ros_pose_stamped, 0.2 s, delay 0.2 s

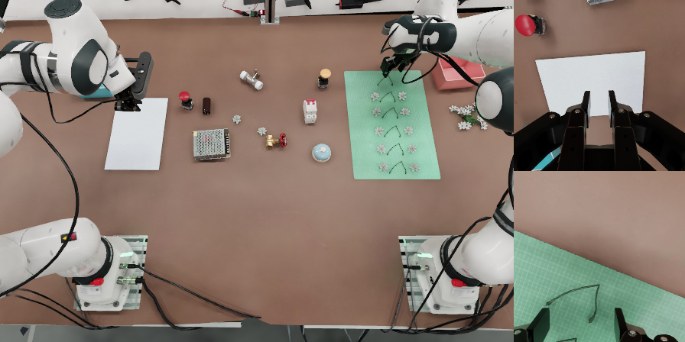R 671 -456 54, 0 1 -100, 35 -94 -1, 62. L 430 405 246, 0 1 -100, -99 10 0, 23. Camera -53 25 1032, 33 3 -94, 0 -100 -3
right_pose: {position: {x: 0.6710, y: -0.4562, z: 0.0541}, orientation: {x: -0.984, y: -0.178, z: -0.001, w: 0.007}}
right_gripper: {position: 0.0625}
left_pose: {position: {x: 0.4301, y: 0.4046, z: 0.2458}, orientation: {x: -0.671, y: 0.742, z: 0.002, w: 0.002}}
left_gripper: {position: 0.0227}

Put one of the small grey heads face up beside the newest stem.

right_pose: {position: {x: 0.6296, y: -0.3280, z: 0.1074}, orientation: {x: -0.982, y: -0.187, z: -0.017, w: 0.018}}
right_gripper: {position: 0.0884}
left_pose: {position: {x: 0.4303, y: 0.4047, z: 0.2457}, orientation: {x: -0.671, y: 0.742, z: 0.002, w: 0.002}}
left_gripper: {position: 0.0216}
